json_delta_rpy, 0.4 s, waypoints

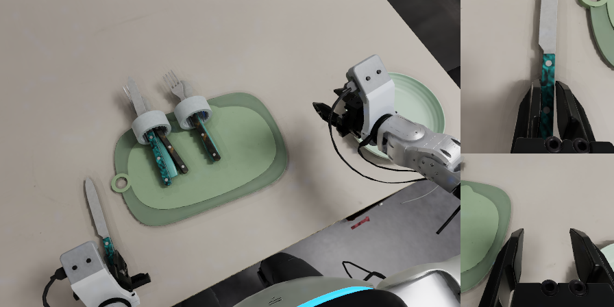R 322 -246 104, 85 17 -50, 19 -98 -1, 44. L 225 205 19, 75 2 -66, 2 -100 -1, 13. Camera 86 39 675, 34 -14 -93, -38 -92 0

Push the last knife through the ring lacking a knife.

{"right": {"position": {"x": -0.2, "y": 0.0, "z": -0.2}, "rotation": {"roll": -0.1, "pitch": 0.0, "yaw": 0.0}}, "left": {"position": {"x": 2.4, "y": -4.3, "z": 21.7}, "rotation": {"roll": -2.4, "pitch": -0.1, "yaw": -0.1}, "grip": 0.00}}
